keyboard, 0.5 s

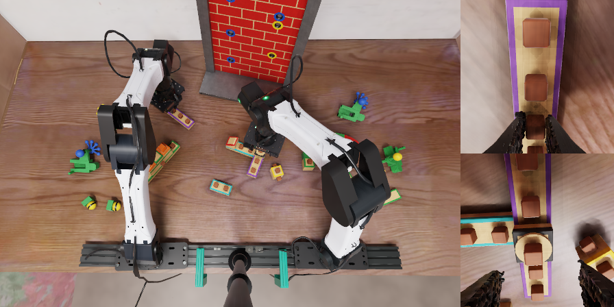R 87 794 297, 0 100 -5, 93 -2 -38, 53. L -203 838 462, -1 100 0, 63 0 78, 13. Camera 873, -1 94 34, 100 1 0

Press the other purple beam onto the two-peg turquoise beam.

R> a1 r1 L> x10
